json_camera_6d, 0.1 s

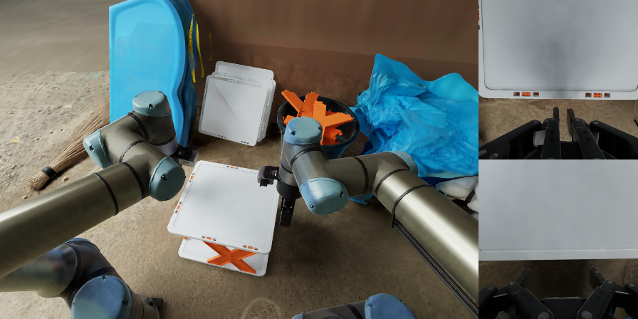R 134 152 757, 0 67 74, 22 -72 65, 88. L -197 83 797, -1 67 74, -22 72 -66, 15. Camera 853, 0 -67 -74
{"right": {"position": [0.134, 0.152, 0.757], "rotation": [-0.975, -0.163, 0.153, 0.223, -0.722, 0.655], "gripper": 0.088}, "left": {"position": [-0.197, 0.083, 0.797], "rotation": [0.975, 0.170, -0.145, -0.224, 0.722, -0.655], "gripper": 0.015}}

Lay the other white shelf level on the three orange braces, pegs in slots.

{"right": {"position": [0.148, 0.124, 0.723], "rotation": [-0.975, -0.165, 0.152, 0.224, -0.724, 0.652], "gripper": 0.088}, "left": {"position": [-0.210, 0.051, 0.767], "rotation": [0.975, 0.169, -0.147, -0.224, 0.724, -0.653], "gripper": 0.056}}
